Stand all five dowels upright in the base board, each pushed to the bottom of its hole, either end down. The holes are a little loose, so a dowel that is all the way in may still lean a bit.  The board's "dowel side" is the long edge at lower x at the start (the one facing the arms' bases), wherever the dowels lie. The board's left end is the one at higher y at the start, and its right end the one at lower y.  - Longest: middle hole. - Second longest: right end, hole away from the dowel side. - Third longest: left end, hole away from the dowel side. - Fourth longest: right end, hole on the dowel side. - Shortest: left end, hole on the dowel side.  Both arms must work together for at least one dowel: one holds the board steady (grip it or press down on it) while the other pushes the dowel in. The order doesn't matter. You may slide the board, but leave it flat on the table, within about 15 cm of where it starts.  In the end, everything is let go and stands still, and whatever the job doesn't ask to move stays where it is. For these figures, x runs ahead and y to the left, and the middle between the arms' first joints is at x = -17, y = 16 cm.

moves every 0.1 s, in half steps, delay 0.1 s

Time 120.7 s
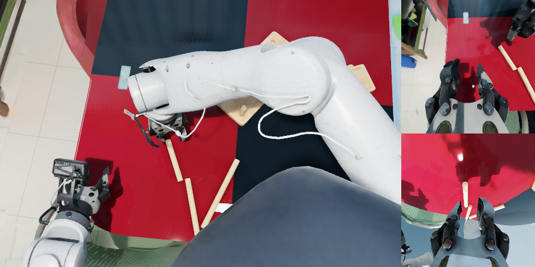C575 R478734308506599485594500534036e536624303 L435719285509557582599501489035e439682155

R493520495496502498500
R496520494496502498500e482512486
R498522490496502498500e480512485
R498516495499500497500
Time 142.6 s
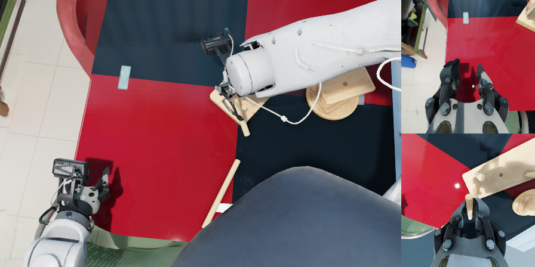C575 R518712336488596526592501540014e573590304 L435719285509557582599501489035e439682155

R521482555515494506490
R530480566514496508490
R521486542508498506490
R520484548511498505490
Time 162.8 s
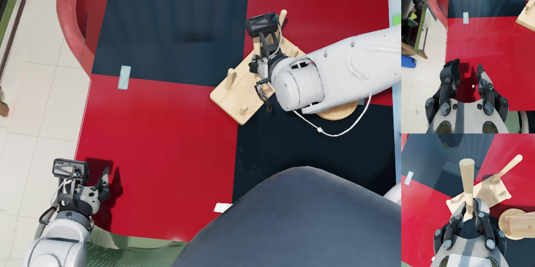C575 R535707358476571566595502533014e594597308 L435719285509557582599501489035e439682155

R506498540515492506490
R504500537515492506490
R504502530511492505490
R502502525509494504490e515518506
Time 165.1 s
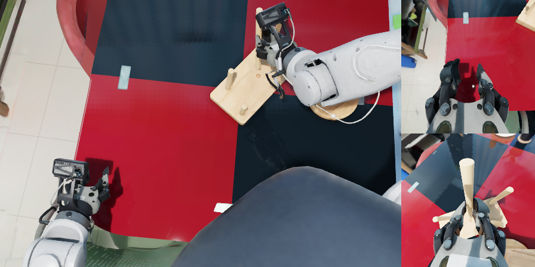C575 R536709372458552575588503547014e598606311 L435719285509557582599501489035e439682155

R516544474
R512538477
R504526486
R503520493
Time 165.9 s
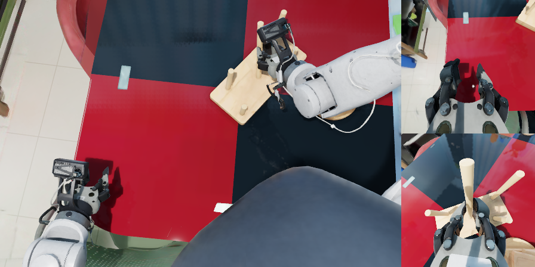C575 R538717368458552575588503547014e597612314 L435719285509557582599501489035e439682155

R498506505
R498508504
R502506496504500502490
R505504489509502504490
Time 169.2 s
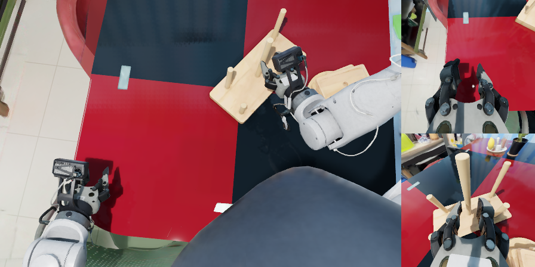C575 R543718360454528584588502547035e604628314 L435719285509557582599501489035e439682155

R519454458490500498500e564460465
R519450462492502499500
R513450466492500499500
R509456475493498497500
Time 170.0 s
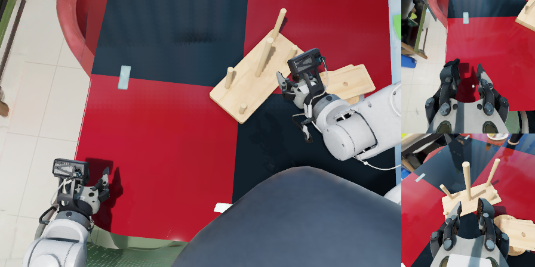C575 R550706346457543579588503547035e614609306 L435719285509557582599501489035e439682155

R496492500
R494492499
R496494500
R497496501
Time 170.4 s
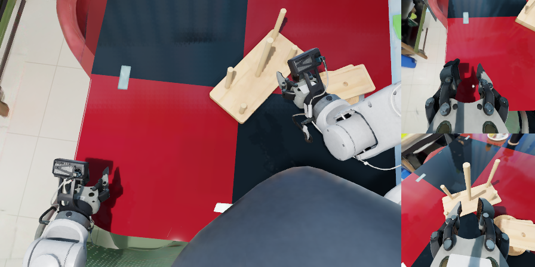C575 R550706346457543579588503547035e614609305 L435719285509557582599501489035e439682155

hold
hold
hold
hold
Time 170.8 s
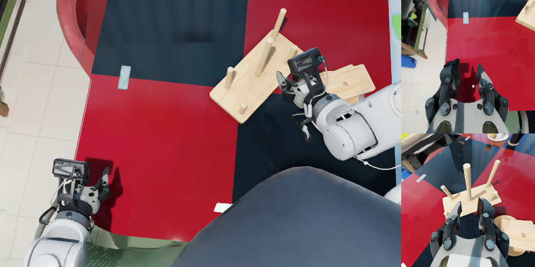C575 R550706346456543579588503547035e614609305 L435719285509557582599501489035e439682155

hold
hold
hold
hold
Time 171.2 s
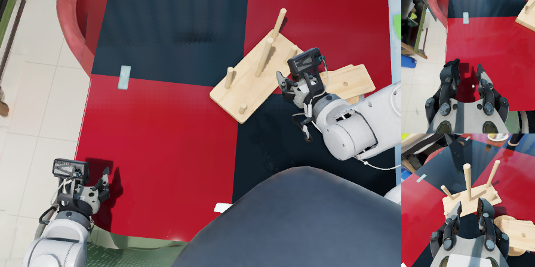C575 R550706346456543579588503547035e614609305 L435719285509557582599501489035e439682155

hold
hold
hold
hold
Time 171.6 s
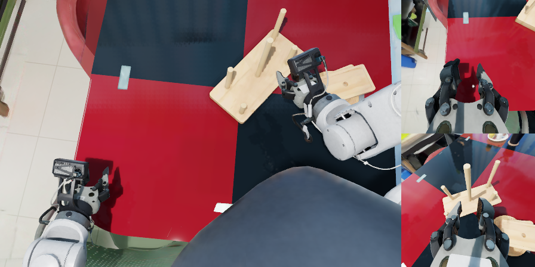C575 R550706346456543579588503547035e614609305 L435719285509557582599501489035e439682155

done
